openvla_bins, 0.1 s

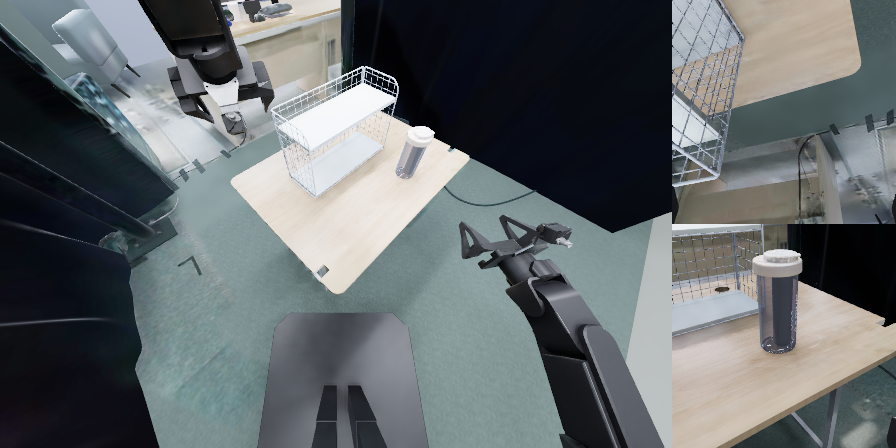R 337 -1 427, -17 -79 59, 98 -15 9, 99. L -193 -222 370, -16 12 98, -93 32 -19, 100. Base. Camera 544, 0 -50 -86

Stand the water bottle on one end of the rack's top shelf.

128 128 128 128 128 128 253 128 128 128 128 128 128 253 130 124 130
